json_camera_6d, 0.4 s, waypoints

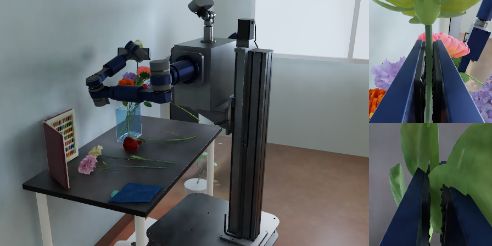R -138 -141 2471, -26 96 2, 29 5 96, 4. L -247 -339 2155, 2 4 100, 100 2 -2, 3. Base. Camera 844, 0 -94 -34
{"right": {"position": [-0.138, -0.141, 2.471], "rotation": [-0.921, -0.258, 0.292, 0.288, 0.054, 0.956], "gripper": 0.004}, "left": {"position": [-0.247, -0.339, 2.155], "rotation": [0.021, -0.999, 0.038, 1.000, 0.020, -0.017], "gripper": 0.003}, "base": [0.000, 0.000, 0.000]}

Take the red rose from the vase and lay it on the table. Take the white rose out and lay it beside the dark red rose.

{"right": {"position": [-0.145, -0.083, 2.462], "rotation": [-0.927, -0.081, 0.365, 0.370, -0.051, 0.928], "gripper": 0.001}, "left": {"position": [-0.246, -0.343, 2.154], "rotation": [0.023, -0.999, 0.037, 1.000, 0.022, -0.018], "gripper": 0.001}, "base": [0.000, 0.000, 0.000]}
